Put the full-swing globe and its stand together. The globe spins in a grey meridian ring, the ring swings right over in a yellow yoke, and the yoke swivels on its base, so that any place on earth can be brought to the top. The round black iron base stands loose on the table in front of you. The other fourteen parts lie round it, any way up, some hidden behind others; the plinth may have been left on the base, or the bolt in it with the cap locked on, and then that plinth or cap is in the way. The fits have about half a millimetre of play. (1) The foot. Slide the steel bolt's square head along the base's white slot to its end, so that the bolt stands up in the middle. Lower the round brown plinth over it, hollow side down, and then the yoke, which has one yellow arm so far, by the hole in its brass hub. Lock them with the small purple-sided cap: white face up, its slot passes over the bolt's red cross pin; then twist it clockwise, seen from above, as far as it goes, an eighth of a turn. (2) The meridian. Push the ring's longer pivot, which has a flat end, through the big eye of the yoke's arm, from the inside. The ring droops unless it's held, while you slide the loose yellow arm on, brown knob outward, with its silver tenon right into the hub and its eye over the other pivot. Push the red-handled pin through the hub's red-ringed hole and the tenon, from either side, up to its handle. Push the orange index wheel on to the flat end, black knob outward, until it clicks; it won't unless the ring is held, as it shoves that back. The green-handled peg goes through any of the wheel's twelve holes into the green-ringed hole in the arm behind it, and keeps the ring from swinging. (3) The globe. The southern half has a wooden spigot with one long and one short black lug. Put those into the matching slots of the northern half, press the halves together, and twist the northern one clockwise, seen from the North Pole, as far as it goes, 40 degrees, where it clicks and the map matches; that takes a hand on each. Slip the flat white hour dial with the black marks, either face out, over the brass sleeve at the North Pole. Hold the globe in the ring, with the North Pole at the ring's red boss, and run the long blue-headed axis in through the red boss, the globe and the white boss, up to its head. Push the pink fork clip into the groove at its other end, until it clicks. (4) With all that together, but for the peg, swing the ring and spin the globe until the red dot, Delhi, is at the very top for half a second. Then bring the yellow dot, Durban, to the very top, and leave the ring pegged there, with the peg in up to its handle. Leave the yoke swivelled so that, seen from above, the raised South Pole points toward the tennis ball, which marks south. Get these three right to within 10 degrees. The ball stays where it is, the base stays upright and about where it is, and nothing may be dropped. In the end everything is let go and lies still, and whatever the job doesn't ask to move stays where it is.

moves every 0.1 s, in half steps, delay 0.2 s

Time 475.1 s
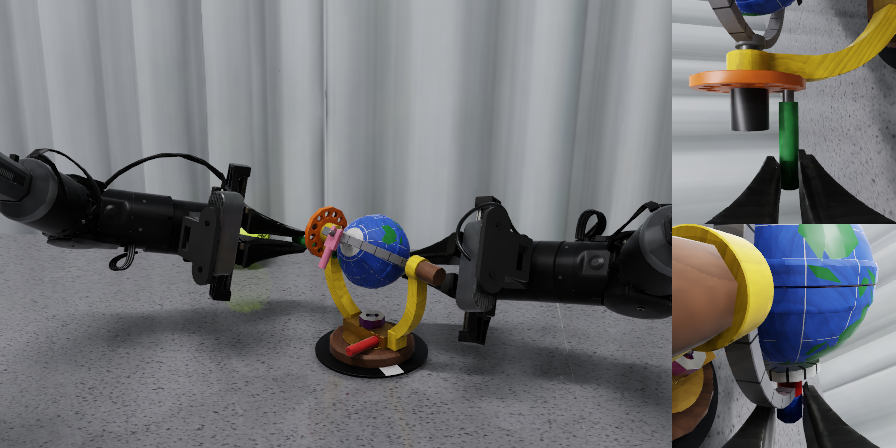C519 R519579449421522557515416553013 L489577461591526532479596482010

L507500495
L507500495
L505500495
L504498497
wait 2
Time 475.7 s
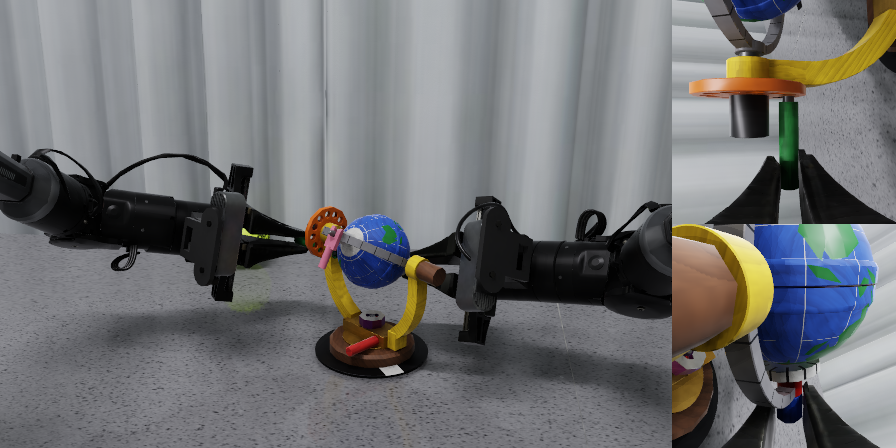C519 R519579449421522557515416553013 L490577461591526531479596482010

hold
L502498498
L502496498500498500500
L500498498
L498498498
L498500500
L498500500
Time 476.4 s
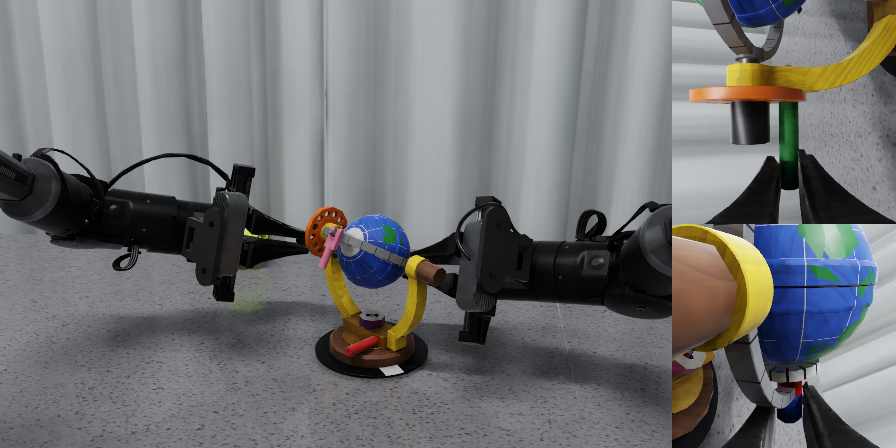C519 R519579449421522557515416553013 L490577460591526532479596482010

L500502500
hold
L500500502
hold
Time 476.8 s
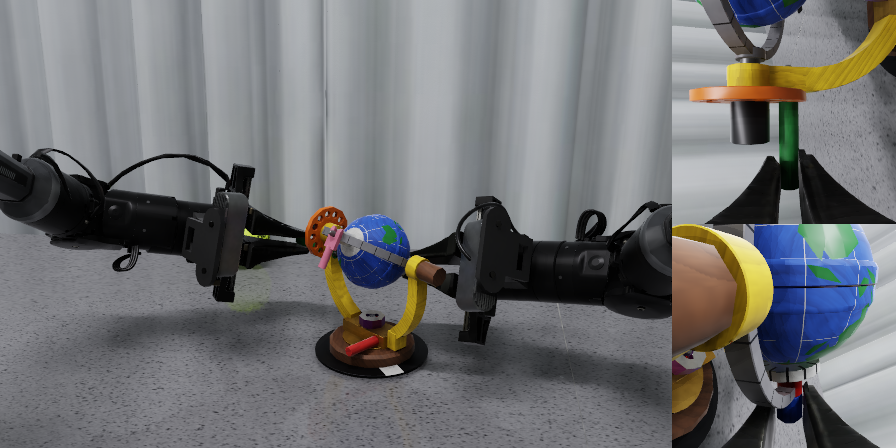C519 R519579449421522557515416553013 L490577460591526532479596482010

L500500502
L500498502
hold
L500500500
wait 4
L500500500500500500514
L500500500500500500512
L498500500500500500505
hold
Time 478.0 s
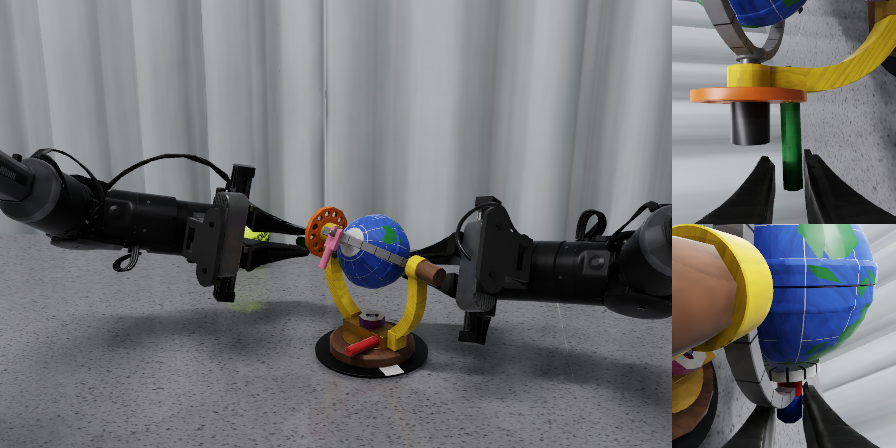C519 R519579449421522557515416553013 L490577460591526532479596482018

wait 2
L477496493
L456492486
L447492481
L445494479
